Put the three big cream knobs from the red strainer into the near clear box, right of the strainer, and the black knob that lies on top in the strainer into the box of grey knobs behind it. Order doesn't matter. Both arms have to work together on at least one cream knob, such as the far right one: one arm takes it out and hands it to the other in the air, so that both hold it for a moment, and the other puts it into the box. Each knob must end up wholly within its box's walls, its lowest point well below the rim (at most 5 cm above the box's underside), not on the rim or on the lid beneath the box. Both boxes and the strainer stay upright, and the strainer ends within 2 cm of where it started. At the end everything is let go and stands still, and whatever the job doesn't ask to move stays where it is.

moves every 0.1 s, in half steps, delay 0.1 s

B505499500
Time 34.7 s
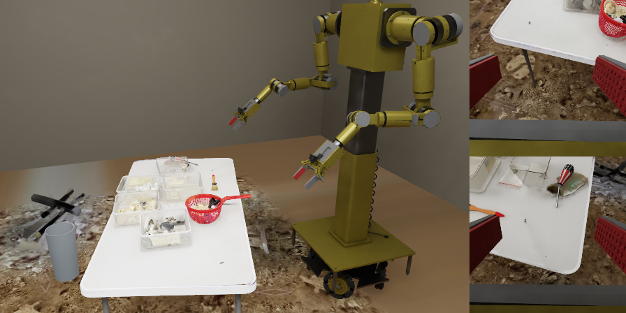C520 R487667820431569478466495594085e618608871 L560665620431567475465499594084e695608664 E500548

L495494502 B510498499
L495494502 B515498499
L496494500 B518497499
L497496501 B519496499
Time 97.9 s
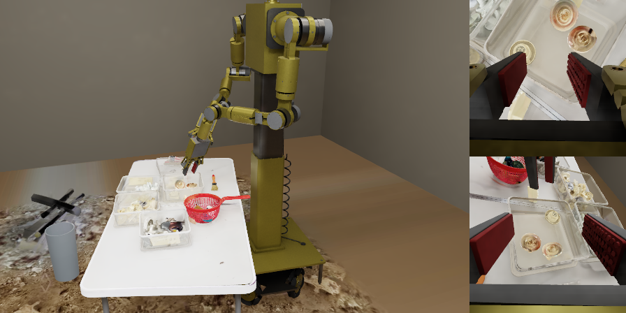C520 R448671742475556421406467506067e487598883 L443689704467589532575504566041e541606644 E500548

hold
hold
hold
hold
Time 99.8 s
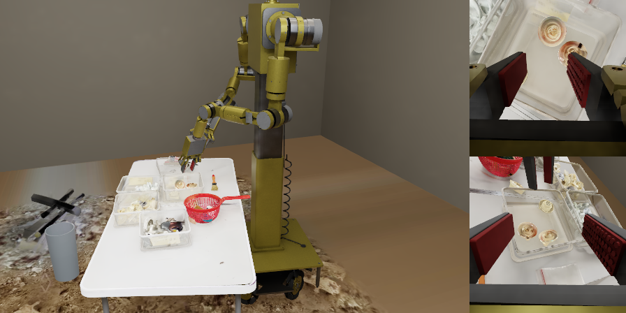C520 R448671751467556424407467516067e501598888 L438689714471589535582504558041e530606644 E500548

B500500478
B500500478
B500500478
B500500478
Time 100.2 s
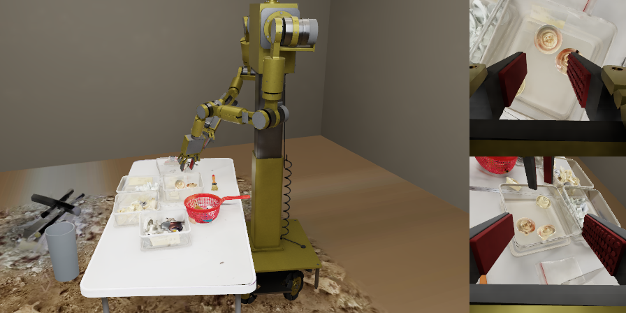C520 R448671755464556425408467519067e507598889 L437689718472589537584504554041e526606644 E500548

B500500479
B500500478
B500500479
B500500484
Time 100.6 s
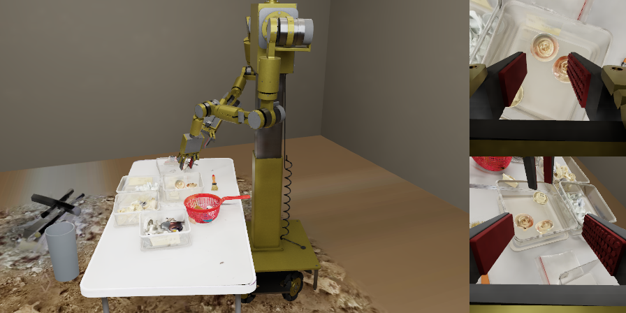C520 R448671759461556427409467523067e512598890 L436689722474589538586504551041e522606645 E500548

B500500490
B500500494
hold
hold
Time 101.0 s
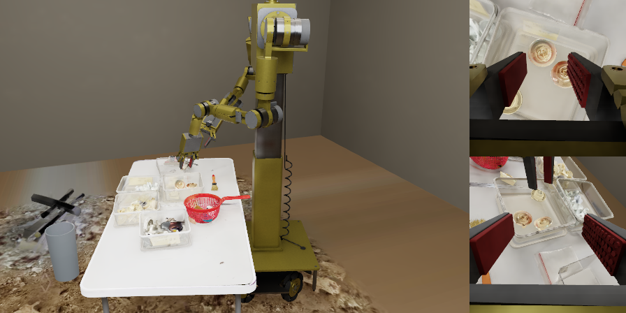C520 R448671760460556427409467525067e515598891 L436689724474589538587504549041e520606645 E500548

hold
hold
hold
L500498500500500500529
L500498500500500500529
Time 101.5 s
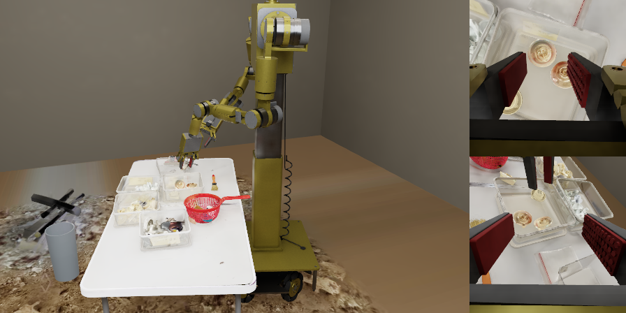C520 R448671760460556427409467525067e515598891 L435689724474589538587504549047e519606645 E500548

L500500500500498500522
L500500500500500500506
hold
hold
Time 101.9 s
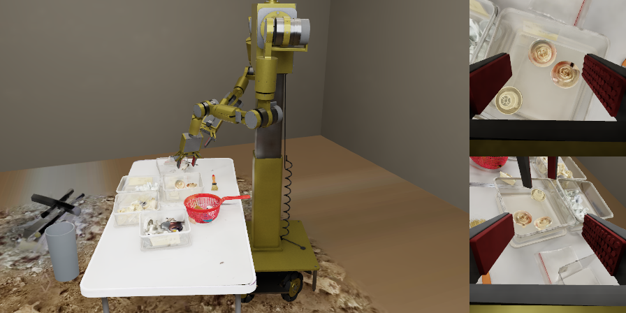C520 R448671760460556427409467525067e515598891 L436689724474589538587504549068e519605645 E500548

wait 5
L509514487490506499500e496498506
L526542450468524494500e477492514
L543562401445542486500e456484523
L546552363433552481500e444478528
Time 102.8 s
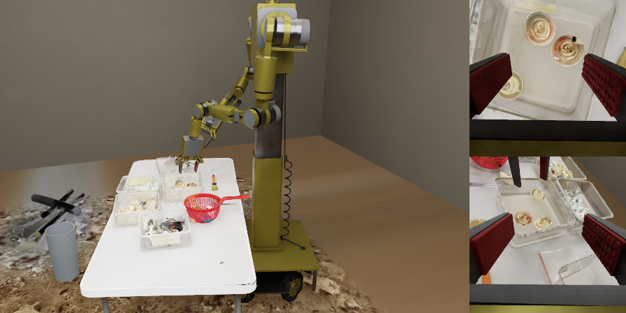C520 R448671760460556427409467525067e515598891 L442698711485597519595508531068e515604648 E500548

L539526348431554477500e444476528
L526496368443542478500e452476525
L512486413463526485500e469484516
L502492468486510495500e490494505
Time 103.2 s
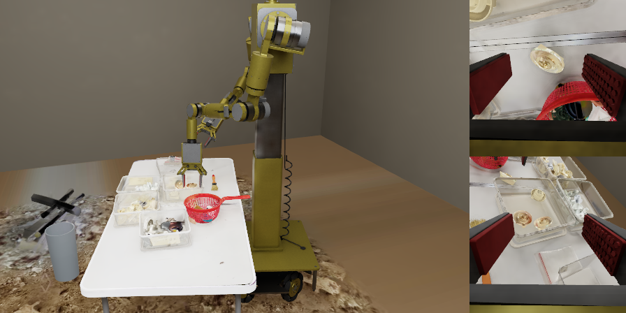C520 R448671761460556427409467525067e515598891 L449700684501598480600499498068e506600652 E500548

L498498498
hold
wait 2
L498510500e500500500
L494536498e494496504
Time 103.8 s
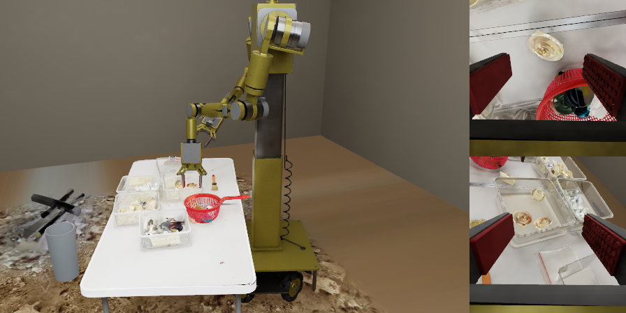C520 R448671761460556427409467525067e515598891 L449701683501598479600498497068e504599653 E500548

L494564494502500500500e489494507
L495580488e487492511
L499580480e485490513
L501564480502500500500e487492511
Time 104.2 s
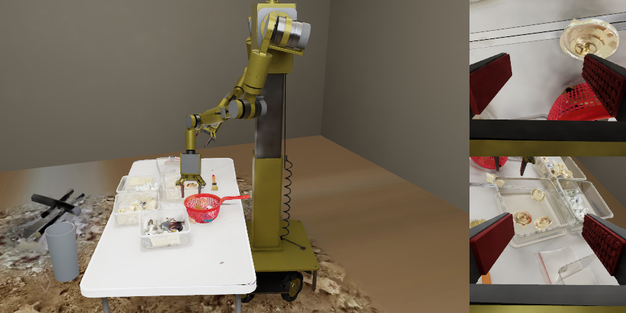C520 R448671761460556427409467525067e515598891 L448716680501598480600499496068e502598655 E500548

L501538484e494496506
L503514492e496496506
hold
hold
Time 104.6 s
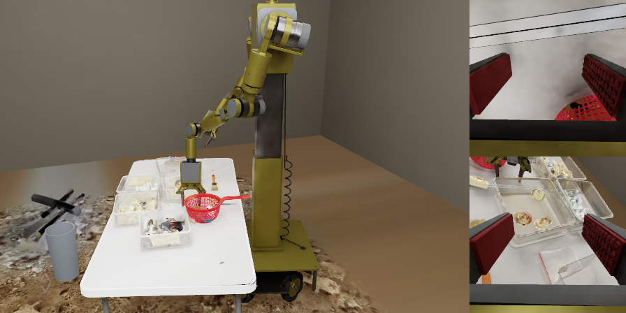C520 R448671761459556427409467525067e515598891 L448721679500598481600499495068e501597656 E500548

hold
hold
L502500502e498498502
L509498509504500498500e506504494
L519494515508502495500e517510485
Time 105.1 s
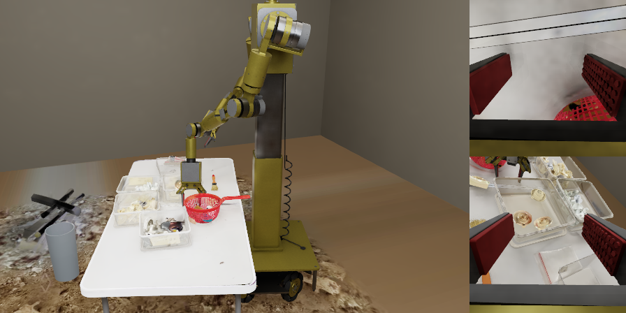C520 R448671761459556427409467525067e515598891 L448721680500598482600499495068e502598655 E500548

L528490522512502495500e528516478
L534484523514502495500e538522469
L538478523516504495500e545522465
L539470519518506497500e549522461
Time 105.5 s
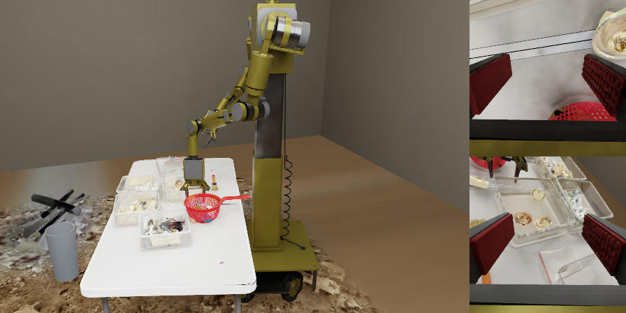C520 R448671761459556427409467525067e515598891 L454717686504600493600496492068e509601650 E500548

L541462515518506497500e555522458
L537452513518506497500e553516460
L536448505518508499500e555514460
L534448498516508501500e555512460
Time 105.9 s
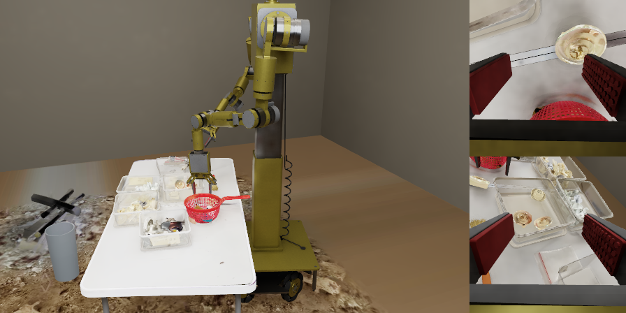C520 R448671761459556427409467525067e515598891 L462707688505600506599496486068e519605641 E500548

L532448494514508503500e551508462
L527452492512508503500e544504467
L521456493510506503500e536502474
L517468493508504503500e527502482
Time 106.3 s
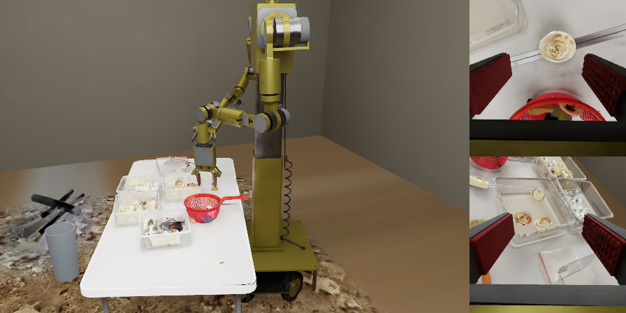C520 R448671761459556427409467525067e515598891 L467696687504599515598499480068e528607635 E500548

L512482495e517500487
L508494499e504500496
hold
hold
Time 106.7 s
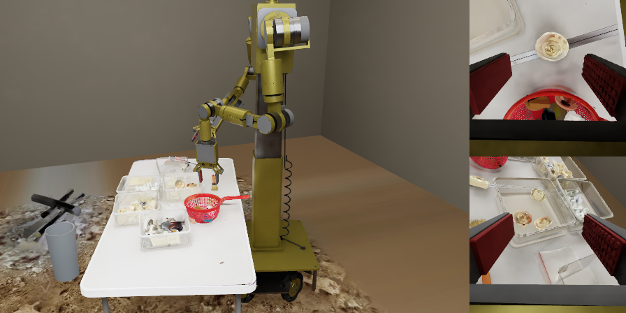C520 R448671761459556427409467525067e515598891 L469694686503599517598501479068e531607633 E500548

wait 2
L500512504e496500502
L497544512e493500508
L499578518e489502515
L507598519e488502521
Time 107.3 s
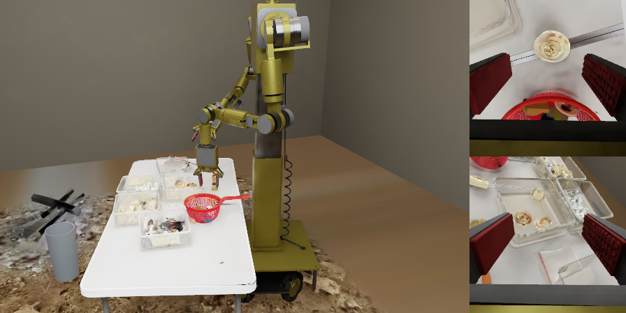C520 R448671761459556427409467525067e515598891 L469703687503598517598500480068e531607634 E500548

L511598515e488502521
L511584511e489500519
L508550505e491500513
L504518502e496500506
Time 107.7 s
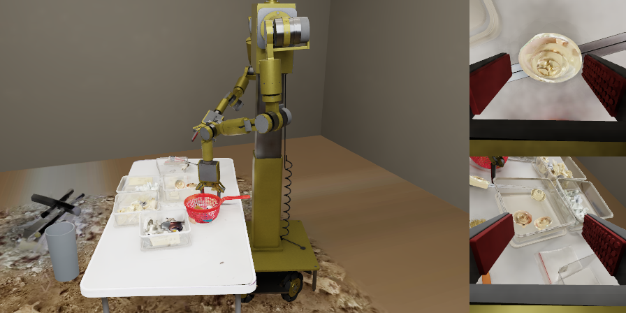C520 R448671761459556427409467525067e515598891 L471720689504599517598500480068e529607637 E500548

hold
hold
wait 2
L502502500500502500495
L504502500500502500495
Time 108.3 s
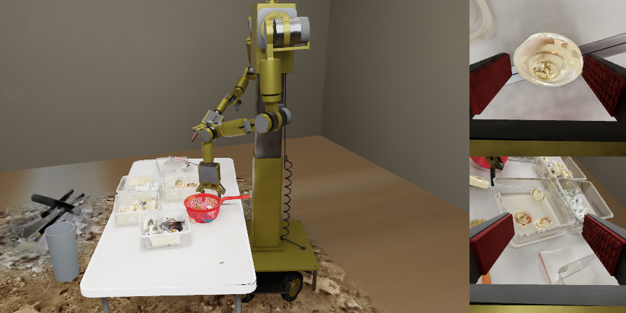C520 R448671761459556427409467525067e515598891 L471721690504599517598500479068e529607637 E500548

L502502498500500500492
L500500498500500500492
L500500500500500500492
L500500500500500500492
